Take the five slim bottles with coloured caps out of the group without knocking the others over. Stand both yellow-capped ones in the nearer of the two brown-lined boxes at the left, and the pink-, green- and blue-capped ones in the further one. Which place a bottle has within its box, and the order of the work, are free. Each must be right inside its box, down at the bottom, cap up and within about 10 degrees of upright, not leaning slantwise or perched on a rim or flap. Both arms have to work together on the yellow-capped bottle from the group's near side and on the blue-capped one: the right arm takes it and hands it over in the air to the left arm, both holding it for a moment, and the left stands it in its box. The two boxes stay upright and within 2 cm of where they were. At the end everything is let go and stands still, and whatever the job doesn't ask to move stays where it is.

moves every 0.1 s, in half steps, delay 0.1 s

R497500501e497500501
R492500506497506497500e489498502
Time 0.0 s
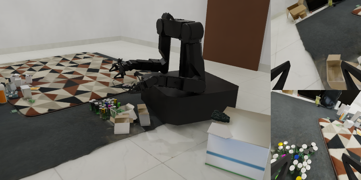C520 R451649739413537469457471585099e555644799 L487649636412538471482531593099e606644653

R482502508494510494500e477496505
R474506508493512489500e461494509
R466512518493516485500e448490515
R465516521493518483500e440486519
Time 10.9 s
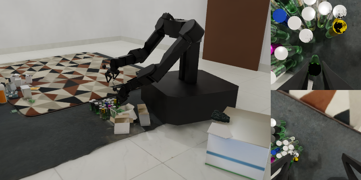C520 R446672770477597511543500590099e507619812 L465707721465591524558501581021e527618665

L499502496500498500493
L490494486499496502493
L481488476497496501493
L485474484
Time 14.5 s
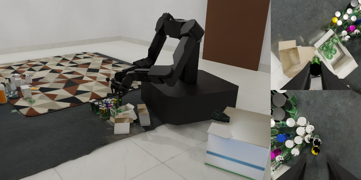C520 R455692741474596512542500591036e517637783 L470672667458591502509502600018e547609619

R519524490498500493500 L504486442503482503490
R517524489498500493500 L504484429501480503490
R514520490 L506488443501486503490
R515520488e520512480 L502492446501486503490
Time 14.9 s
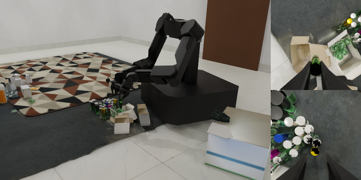C520 R456694741475596512542500591036e518637783 L471671655458591498497501600018e551608615

R515522488e520512480 L504498440502482501490
R521524488498504493500 L503498425499480502490
R520520490 L503498437497486501490
R516520491 L501520456500490500490
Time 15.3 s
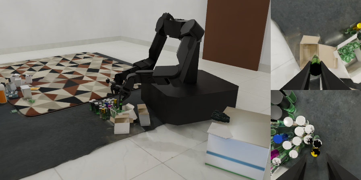C520 R455695741475596512542500591036e519638781 L472671646458590495488500599018e555608612

R517520489 L497534473502494501490
R519522490 L499540472499492497490
R519518490 L497522484501494498490
R519520490 L491514495
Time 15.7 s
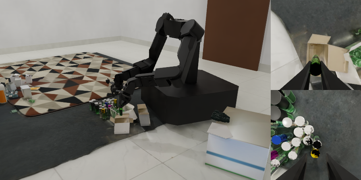C520 R455696741474596512542500591036e519638781 L472678640459591492484501599018e556609612

R517520489 L492512493
R519520488 L496514492
R519520488 L498512495
R519520490 L495510496
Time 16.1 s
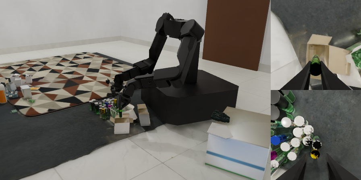C520 R455697741474596512542500591036e520638780 L472680640458591492484501599018e556610613

R519520490 L495510496
R519520490 L495512496
R519520488 L496512494
R519518488 L496510494
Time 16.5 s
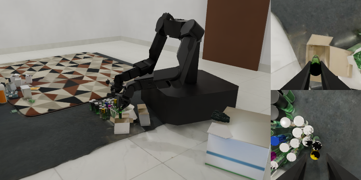C520 R455697741474596512542500591036e520639780 L471683640458591492484501599018e555611614

R519516490 L498504495
R519516490 L497500497
R517516489 L496496499
R514512490 L497496497
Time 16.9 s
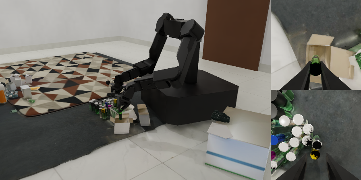C520 R456699740476596512543500590036e520639780 L471684639459591492484501599018e555611615

R506506496 L497496497
L497496497
L497496497
hold
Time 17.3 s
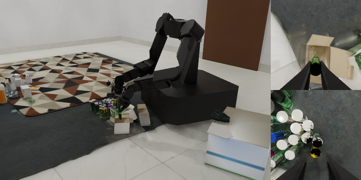C520 R457700740477597512543500590036e521639779 L471684639458591493484501599018e555611615

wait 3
R491498497499500502500 L499512497
R481498493499500504500 L498526493498500499490
R486504493 L498540493
R487506495 L499548496
